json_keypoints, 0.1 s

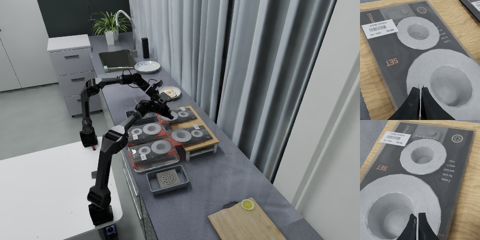R 470 43 186, 70 38 -61, 36 -92 -15, 0. L 477 163 180, 59 -50 -63, -44 -86 26, 0. Camera 84 -1063 977, 31 75 -59, 92 -38 0
{"right": {"points": [386.6, -2.5, 259.6, 466.4, 51.9, 187.7, 473.7, 33.5, 184.6]}, "left": {"points": [405.4, 222.1, 256.4, 472.3, 154.1, 182.9, 481.2, 171.2, 177.8]}}

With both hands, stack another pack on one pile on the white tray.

{"right": {"points": [400.9, -19.8, 251.9, 480.7, 28.1, 175.5, 487.1, 9.3, 173.0]}, "left": {"points": [414.0, 240.8, 251.1, 484.6, 178.2, 176.3, 492.5, 196.0, 171.5]}}
